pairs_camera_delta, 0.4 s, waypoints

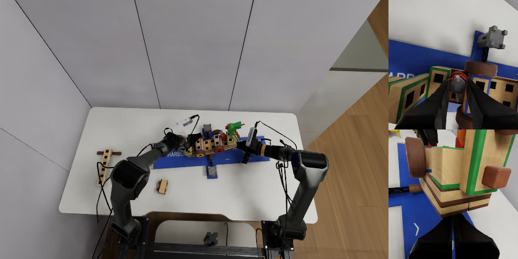R 200 75 1102, -83 -14 54, 32 -92 24, 0. L -20 63 1094, 27 8 96, 88 -42 -22, 23. Camera 1089, 0 -48 -88

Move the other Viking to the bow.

R: position x=+0 y=+0 z=+0 rotation rx=+0.0 ry=+0.3 rz=-0.6 | L: position x=-12 y=-14 z=-25 rotation rx=-0.1 ry=+0.3 rz=-0.7 grip=-14
